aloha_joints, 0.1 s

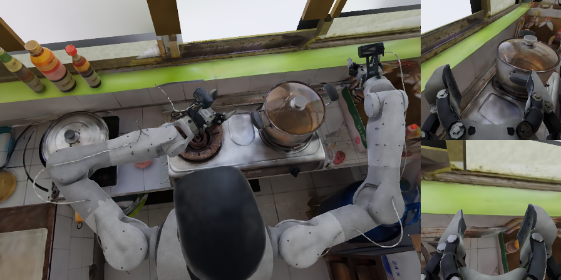R joints 15 -19 5 -68 -16 -9 37, 635 -552 409, 96 -4 -28, 3 -98 22, 73. L joints -15 -46 18 -118 -11 18 14, 474 -52 386, 60 -80 0, -80 -60 0, 95. Camera -8 -5 1207, 38 1 -93, -1 -100 -2
[-0.264, -0.810, 0.306, -2.054, -0.193, 0.309, 0.238, 0.75, 0.267, -0.335, 0.085, -1.193, -0.272, -0.153, 0.650, 0.58]

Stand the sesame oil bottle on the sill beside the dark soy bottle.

[-0.264, -0.810, 0.306, -2.054, -0.193, 0.309, 0.238, 0.76, 0.192, -0.356, 0.059, -1.112, -0.206, -0.075, 0.565, 0.58]
